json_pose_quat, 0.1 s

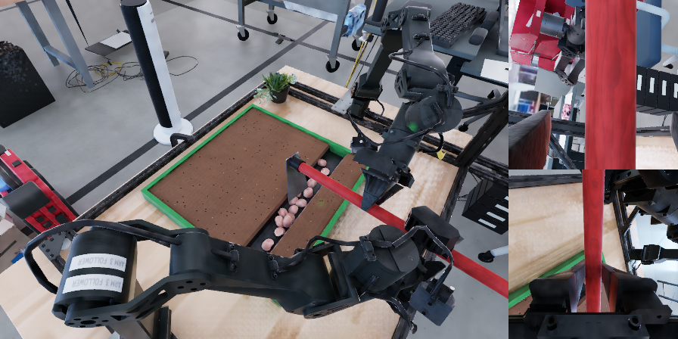R -199 51 209, -5 73 -69, 28 67 69, 22. L -329 79 231, -56 -81 -16, -13 28 -95, 59. Camera -207 415 653, 40 -52 -76, -79 -61 0
{"right": {"position": [-0.199, 0.051, 0.209], "rotation": [0.079, -0.122, -0.910, -0.388], "gripper": 0.022}, "left": {"position": [-0.329, 0.079, 0.231], "rotation": [0.276, -0.126, -0.750, 0.588], "gripper": 0.059}}

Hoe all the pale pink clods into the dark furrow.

{"right": {"position": [-0.200, 0.050, 0.207], "rotation": [0.080, -0.100, -0.913, -0.387], "gripper": 0.000}, "left": {"position": [-0.309, 0.107, 0.236], "rotation": [0.275, -0.126, -0.751, 0.587], "gripper": 0.060}}
